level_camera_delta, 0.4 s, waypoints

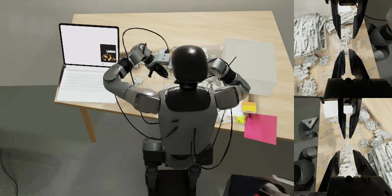R 132 1116 843, -68 71 19, 28 1 96, 30. L 86 1112 860, 67 71 -20, -29 0 -96, 8. Camera 1236, 0 83 55, 100 0 0

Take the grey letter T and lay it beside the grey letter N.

R500500501501500500473 L500500500500500500494
